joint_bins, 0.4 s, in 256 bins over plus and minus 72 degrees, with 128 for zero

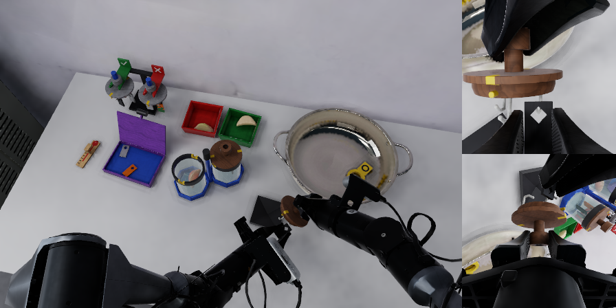R joints 21 80 -37 57 19 -14, 298 -115 115, 47 48 -74, 2 83 56, 26. L joints -73 107 -39 -47 -49 31, 232 -76 95, 73 -56 -40, -66 -72 -19, 17. Camera 22 -10 796, 47 10 -88, 20 -98 0

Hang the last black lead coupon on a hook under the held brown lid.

128 128 128 128 128 128 0 131 132 124 132 129 127 27
